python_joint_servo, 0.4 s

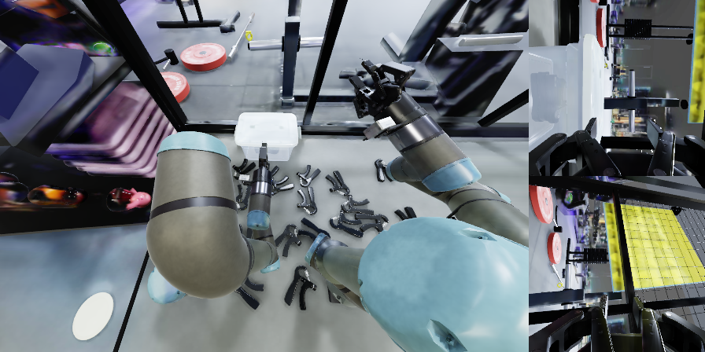R joints 53 -97 127 -240 -27 118, 498 -216 552, 85 48 24, -20 -13 97, 38. L joints 15 -59 136 -255 -17 88, 479 36 258, 100 -2 -1, 1 0 100, 71. Camera 78 5 763, 48 5 -88, 5 -100 -3
right.servo_j([0.933, -1.689, 2.218, -4.195, -0.476, 2.061])
right.gripper.move(0.038)
left.servo_j([0.268, -1.024, 2.373, -4.451, -0.300, 1.538])
left.gripper.move(0.071)

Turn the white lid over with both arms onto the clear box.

finish()
